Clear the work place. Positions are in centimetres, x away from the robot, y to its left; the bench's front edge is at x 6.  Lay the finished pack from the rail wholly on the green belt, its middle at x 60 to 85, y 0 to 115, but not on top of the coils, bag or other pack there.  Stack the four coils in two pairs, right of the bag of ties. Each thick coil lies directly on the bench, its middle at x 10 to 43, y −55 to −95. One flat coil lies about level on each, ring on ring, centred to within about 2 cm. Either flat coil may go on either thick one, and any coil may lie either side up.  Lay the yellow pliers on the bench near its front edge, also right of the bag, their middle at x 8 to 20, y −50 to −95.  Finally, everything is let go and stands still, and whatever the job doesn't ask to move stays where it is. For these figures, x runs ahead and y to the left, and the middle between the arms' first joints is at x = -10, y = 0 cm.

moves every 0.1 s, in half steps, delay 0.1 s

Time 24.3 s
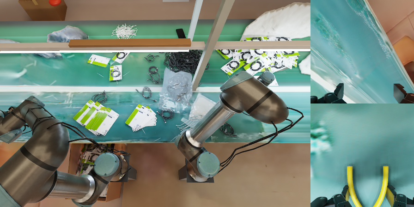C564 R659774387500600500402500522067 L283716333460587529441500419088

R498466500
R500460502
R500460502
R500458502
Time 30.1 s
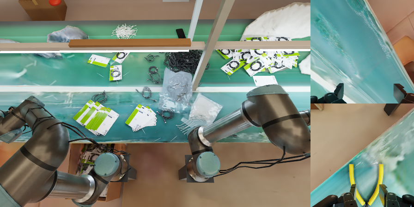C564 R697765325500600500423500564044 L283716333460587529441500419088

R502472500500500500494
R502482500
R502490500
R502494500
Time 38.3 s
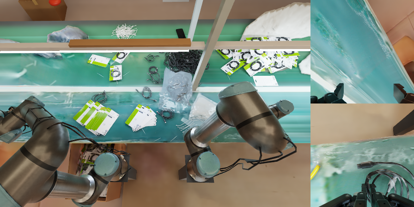C564 R659765334501600500401500511009 L283716333459587529441500419088

hold
R498508500
R498518500
R498526500
R498532500
R498532500
R498528500
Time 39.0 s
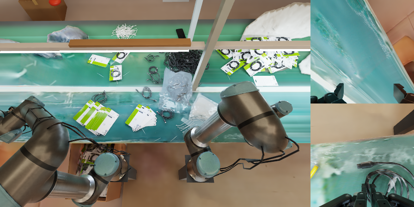C564 R659768334501600500401501511009 L283716333460587529441500419088

R498522500500500502529
R498516500500500502530
R498510500500500502529
R500506500500500500530
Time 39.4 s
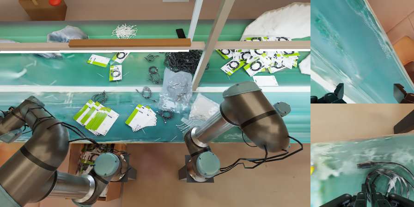C564 R659770334500600500401500511017 L283716333460587529441500419088

R500492500500500500522
R500478500500500500506
R500466500
R500456500
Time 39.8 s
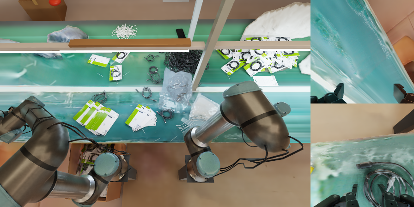C564 R658769334500600500401500511039 L283716333460587529441500419088

R500452500500500500515
R500450500500500500515
R500450500500500500515
R502448500500500500515
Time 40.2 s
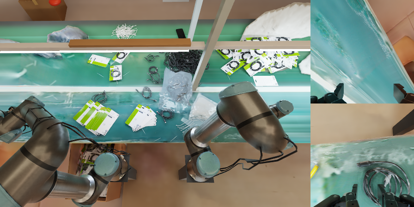C564 R658764334500600500401500511048 L283716333460587529441500419088

R502460500500500500505
R502472500
R502482500
R502490500
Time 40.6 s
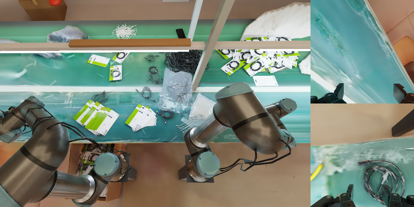C564 R658760334500600500401500511054 L283716333460587529441500419088

R500494500
hold
hold
hold
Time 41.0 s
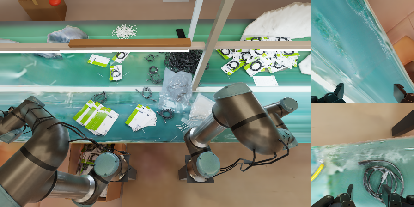C564 R659758334500600500401500511053 L283716333460587529441500419088

hold
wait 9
R492498510
R467496533500498498500
R428494565
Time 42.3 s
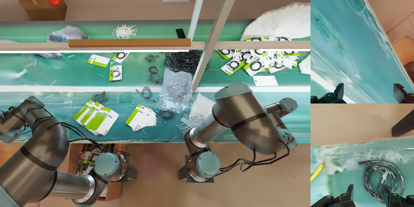C564 R658759335500600500401500511053 L283716333460587529441500419088

R379490600501496498500
R326486628503494495500
R276484644503492495500
R314488612503494495500
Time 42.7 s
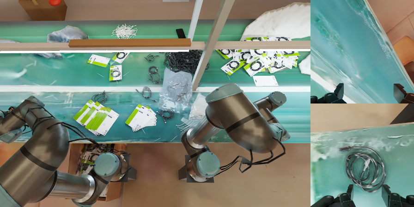C564 R642758347501600500400501509053 L283716333460587529441500419088

R282488608505494497500
R253488594505492497500
R299490570505494497500
R269492559506494499500
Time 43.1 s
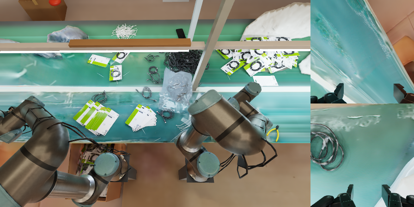C564 R615756361502600502400502506053 L283716333460587529441500419088

R253492541506492499500
R301494527506494499500
R287496512506494499500
R289498497506494500500
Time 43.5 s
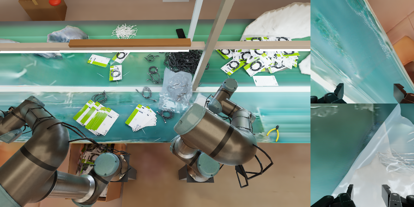C564 R589756366503600504400503503053 L283716333460587529441500419088

R292498484506494500500
R313500476506494500500
R356500476504496501500
R405500482
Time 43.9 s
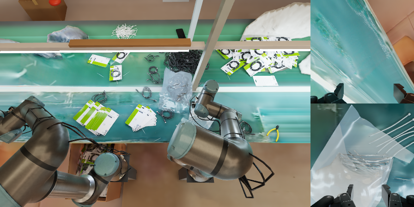C564 R565756364503600507400503501053 L283716333460587529441500419088

R446500489
R472498495
R487498497
R494498500
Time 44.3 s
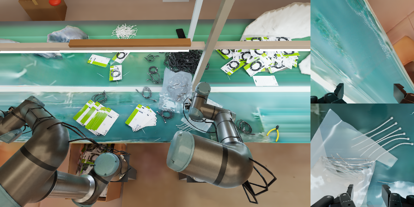C564 R558756362502600507400502501053 L283716333460587529441500419088

hold
hold
hold
hold
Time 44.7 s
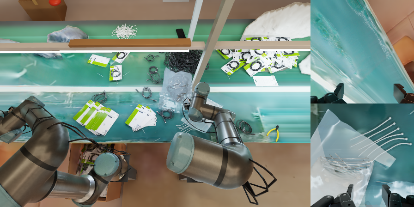C564 R558756362502600507400502501053 L283716333460587529441500419088

R483502504500498500500
R431508513502490501500
R365514519505482503500
R304520518507474504500
R275524506509472504500
R295522497507474504500
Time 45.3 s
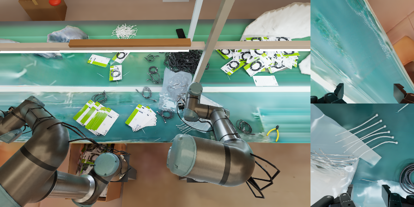C564 R541758364501600509400501493053 L283716333460587529441500419088

R352516493505482503500
R408510494503488503500
R452506496502494501500
R477502499
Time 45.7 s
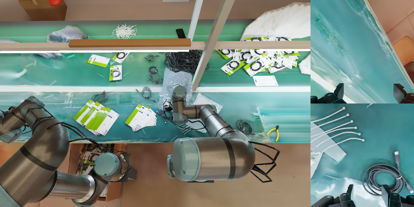C564 R524759363498599511401500485053 L283716333460587529441500419088

R490500500
R494500501
hold
hold
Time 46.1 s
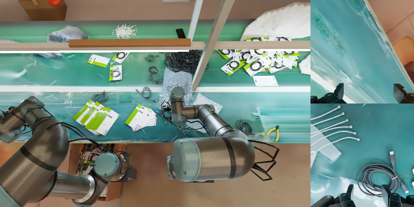C564 R522760363498599512401500485053 L283716333460587529441500419088

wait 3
R500510502
R501522504
R499532504
R499540502
